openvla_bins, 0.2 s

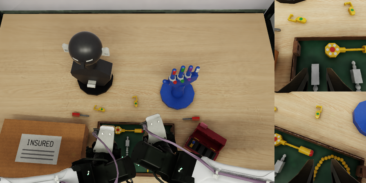R 45 131 801, -20 -37 91, 94 -32 8, 22. L -95 162 819, 5 -40 91, 100 5 -3, 25. Camera 871, 1 -40 -92

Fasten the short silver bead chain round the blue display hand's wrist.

128 128 128 128 129 129 61 128 128 128 128 128 128 68
